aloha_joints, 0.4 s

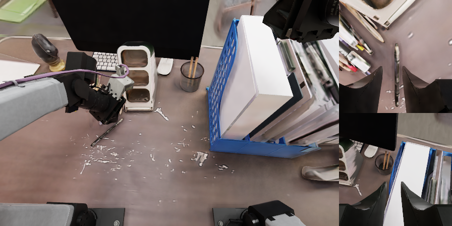R joints 10 65 89 -44 0 0, 318 -173 405, 93 17 -34, 18 -98 0, 20. L joints -2 92 55 -33 15 38, 316 195 52, 32 -27 -91, -68 -74 -2, 29. Camera 55 -1 557, 48 0 -88, 0 -100 0
[-0.037, 1.598, 0.956, -0.580, 0.266, 0.664, 0.33, 0.178, 1.129, 1.555, -0.771, 0.007, -0.002, 0.23]

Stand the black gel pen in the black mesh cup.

[-0.049, 1.643, 0.861, -0.457, 0.260, 0.658, 0.35, 0.178, 1.129, 1.555, -0.771, 0.007, -0.002, 0.24]
